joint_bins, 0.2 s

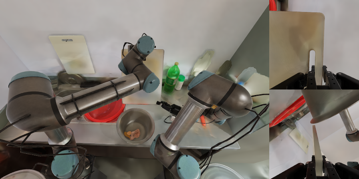R joints 48 -56 118 -28 -34 -173, 419 -201 188, 21 93 31, -82 0 57, 18. L joints 33 -81 83 -130 -47 46, 621 -74 492, 82 0 -57, 57 5 82, 21. Camera -111 -42 928, 66 2 -75, 3 -100 1

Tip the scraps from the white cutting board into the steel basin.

132 134 118 136 128 117 1 125 127 131 118 136 132 0
